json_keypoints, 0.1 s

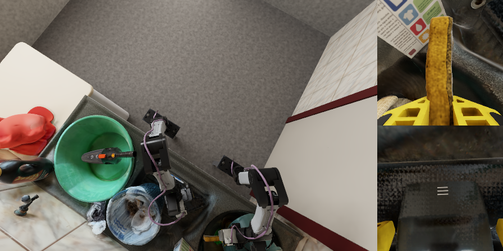R 300 83 68, 24 46 -85, 80 -59 -9, 94. L 304 325 194, 67 -41 -62, -72 -58 -38, 15. Camera 62 -24 1149, -13 -8 -99, -54 84 0
{"right": {"points": [270.5, 27.2, 170.2, 253.7, 116.3, 73.0, 345.5, 48.9, 62.6]}, "left": {"points": [224.4, 374.4, 269.1, 291.8, 314.7, 187.7, 317.0, 335.2, 201.2]}}

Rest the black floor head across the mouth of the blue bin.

{"right": {"points": [270.4, 28.0, 163.9, 253.8, 117.9, 67.4, 345.9, 50.9, 56.9]}, "left": {"points": [224.7, 374.5, 269.2, 293.5, 316.1, 188.7, 315.7, 334.1, 200.5]}}
